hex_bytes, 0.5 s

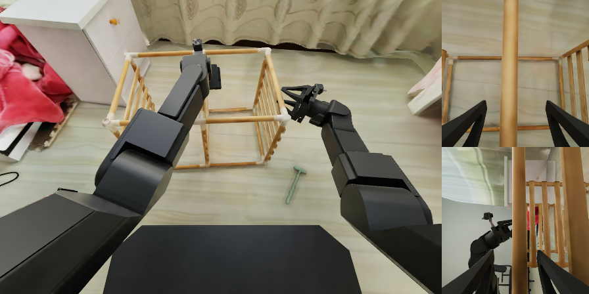R 199 464 459, -86 -2 50, -2 100 1, 50. L -57 471 518, 3 84 55, 100 -7 5, 69. Base. Camera 807, 0 86 50, 100 0 0

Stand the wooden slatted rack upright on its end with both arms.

7C38188568027D980B7F67E57A68318277ED7FA4D1800800800
